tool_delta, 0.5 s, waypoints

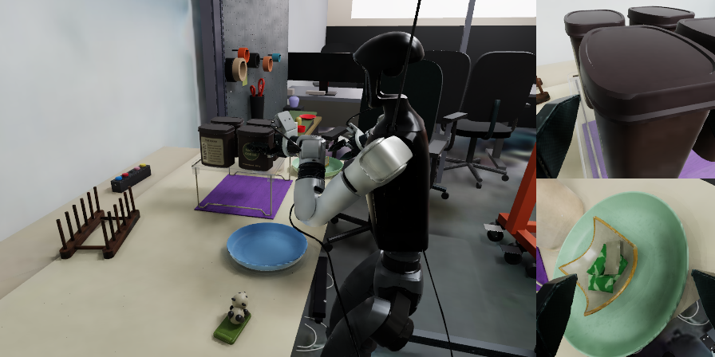R 257 444 1319, -74 55 38, 67 53 52, 85. L -22 295 980, -77 12 63, 63 -1 77, 85. Camera 506, 0 38 92, 100 0 0

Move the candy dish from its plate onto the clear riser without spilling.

R498504495499501501440 L533497496501498501501
